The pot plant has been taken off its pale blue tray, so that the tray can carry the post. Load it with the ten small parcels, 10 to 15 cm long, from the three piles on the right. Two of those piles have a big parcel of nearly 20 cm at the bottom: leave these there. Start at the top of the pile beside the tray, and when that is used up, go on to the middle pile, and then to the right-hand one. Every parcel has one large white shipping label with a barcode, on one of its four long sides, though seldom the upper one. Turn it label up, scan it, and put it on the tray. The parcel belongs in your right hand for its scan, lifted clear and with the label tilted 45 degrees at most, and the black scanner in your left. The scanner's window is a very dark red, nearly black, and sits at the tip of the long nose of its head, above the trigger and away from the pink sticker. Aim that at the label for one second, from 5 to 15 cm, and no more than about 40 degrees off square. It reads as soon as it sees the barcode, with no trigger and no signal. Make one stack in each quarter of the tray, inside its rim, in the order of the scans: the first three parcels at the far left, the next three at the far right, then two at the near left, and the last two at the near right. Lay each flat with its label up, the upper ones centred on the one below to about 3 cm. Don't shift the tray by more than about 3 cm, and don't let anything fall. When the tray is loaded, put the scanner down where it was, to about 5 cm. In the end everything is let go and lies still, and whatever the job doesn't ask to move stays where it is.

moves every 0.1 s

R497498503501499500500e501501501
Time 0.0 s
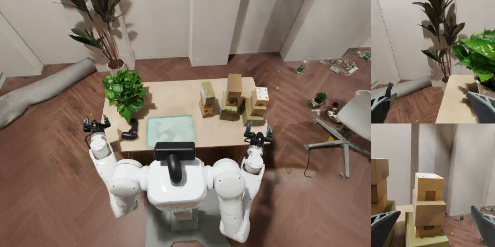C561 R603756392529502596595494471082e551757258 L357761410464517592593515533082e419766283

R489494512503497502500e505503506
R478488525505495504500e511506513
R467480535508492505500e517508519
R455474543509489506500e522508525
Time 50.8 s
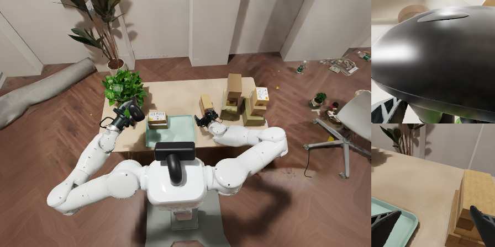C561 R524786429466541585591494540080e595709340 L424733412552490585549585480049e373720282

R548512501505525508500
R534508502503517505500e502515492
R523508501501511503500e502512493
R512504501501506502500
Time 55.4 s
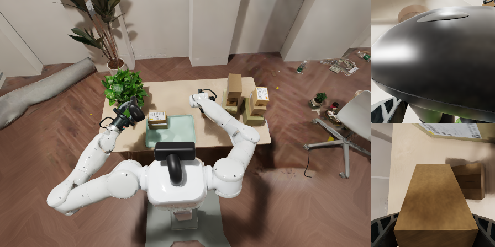C561 R522775443509583556508555417056e572731352 L424733412552490585549585480049e373720282

R520502468489513530490
R526505465488513529490
R538509463488512523490
R545512461487510519490
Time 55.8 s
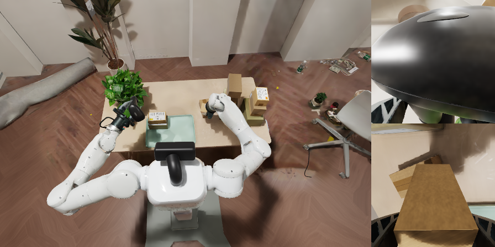C561 R530777431485590542478538410056e583736340 L424733412552490585549585480049e373720282

R550515462486507514490
R554516463486504510490
R555518466485501507490
R555518470485499504490
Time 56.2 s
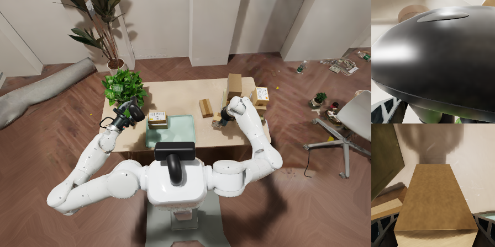C561 R551784414470593520471511405056e593734327 L424733412552490585549585480049e373720282

R545519478488499502490
R535520485492499502490
R520520491495500501490e497507497
R511518495e495510499
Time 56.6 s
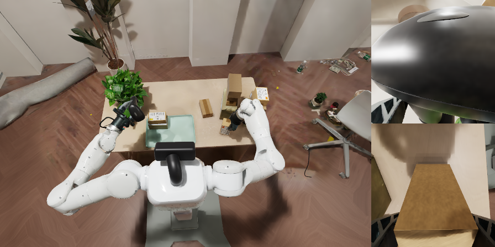C561 R563792408468594510472501404056e595734325 L424733412552490585549585480049e373720282

R501511499
R501507500
R501501502
R501500502
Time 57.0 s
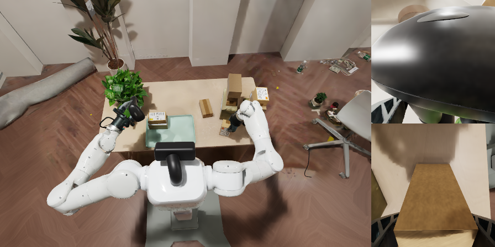C561 R563795407467594509472500404056e594735324 L424733412552490585549585480049e373720282

R501500502
R502499502
R502499502
R502499502
R501499501
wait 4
R500500500500499501518
R500500500500499501518
R500500500499500500515
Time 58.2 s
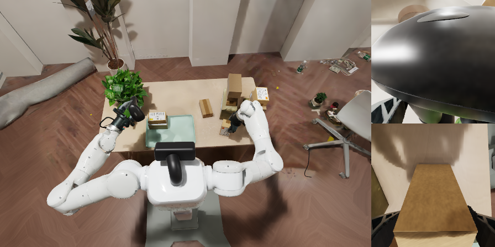C561 R563795408467594510472500404071e594736325 L424733412552490585549585480049e373720282

hold
hold
hold
hold
R501497499
